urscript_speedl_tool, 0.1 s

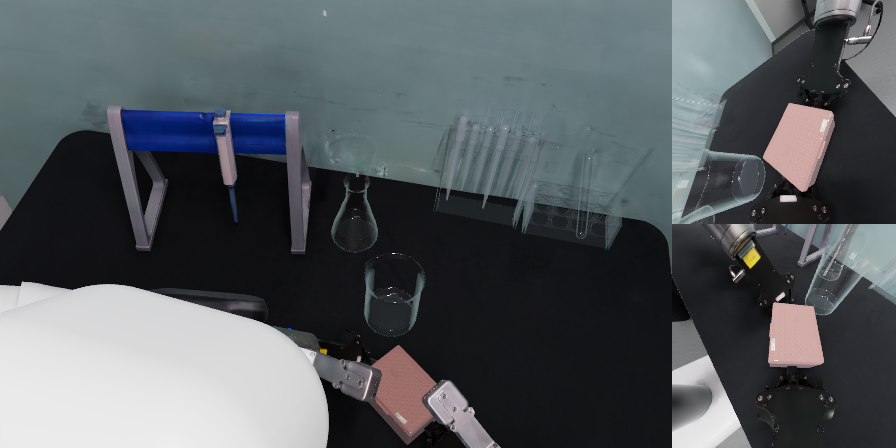R 146 963 360, -40 66 64, 76 -15 63, 0. L 57 961 466, 72 67 20, -27 53 -81, 0. Camera 983, 0 79 61, 100 0 0

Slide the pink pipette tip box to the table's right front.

speedl(in_tool([-0.072, 0.091, -0.055, 0.17, 0.08, -0.22]), a=5) # right
rq_move(255) # right
speedl(in_tool([0.077, 0.013, 0.062, 0.11, -0.08, -0.43]), a=5) # left
rq_move(255) # left
